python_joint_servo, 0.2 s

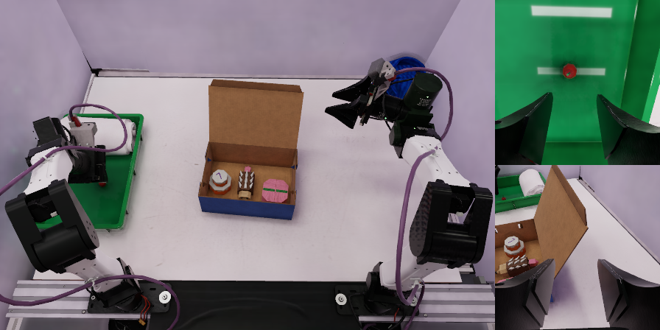R joints -7 91 63 24 -73 -6, 411 -195 274, 41 91 -1, 91 -41 5, 49. L joints 27 90 59 -35 14 23, 307 438 72, 49 -2 -87, 2 -100 3, 49. Camera -178 9 943, 52 1 -85, 1 -100 0
right.servo_j([-0.116, 1.582, 1.105, 0.418, -1.267, -0.110])
right.gripper.move(0.049)
left.servo_j([0.468, 1.563, 1.036, -0.603, 0.244, 0.399])
left.gripper.move(0.049)

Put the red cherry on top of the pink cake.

right.servo_j([-0.108, 1.685, 1.182, 0.464, -1.253, -0.063])
right.gripper.move(0.050)
left.servo_j([0.475, 1.534, 1.028, -0.577, 0.264, 0.437])
left.gripper.move(0.050)
